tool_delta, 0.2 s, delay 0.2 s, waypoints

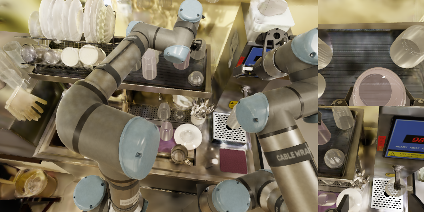R 328 538 465, 1 87 49, 100 0 -3, 88. L 119 644 712, 5 91 42, 99 1 -14, 68. Camera 1090, 1 85 53, 100 -1 0

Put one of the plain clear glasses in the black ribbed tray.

L499500502500500501520
